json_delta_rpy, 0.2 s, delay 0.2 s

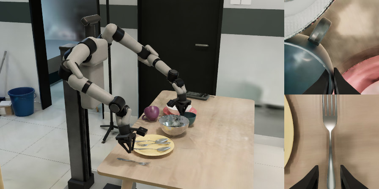R 402 -408 65, 25 -1 -97, -4 -100 0, 26. L 533 110 60, 7 -4 -100, -86 50 -8, 6. Camera 921 -1650 840, -32 88 -34, 94 35 0

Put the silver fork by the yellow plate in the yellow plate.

{"right": {"position": {"x": -1.1, "y": 0.1, "z": 0.3}, "rotation": {"roll": -0.1, "pitch": 0.2, "yaw": 0.1}}, "left": {"position": {"x": 0.6, "y": 2.7, "z": 3.8}, "grip": 0.00}}
